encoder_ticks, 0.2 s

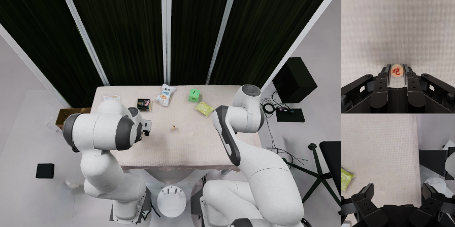R joints -1 -40 0 -154 -1 112 45, 323 -260 292, -3 -1 -100, -100 2 3, 85. L joints -1 7 -1 -164 -1 171 45, 353 238 21, 0 0 -100, -100 2 0, 22. Camera -97 17 1191, 48 3 -88, 7 -100 1
2038,1592,2043,292,2035,3326,2561,85,2033,2128,2040,186,2039,3990,2562,22

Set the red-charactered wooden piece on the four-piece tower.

2038,1592,2043,292,2035,3326,2561,85,2018,2060,2032,186,2039,3923,2538,0
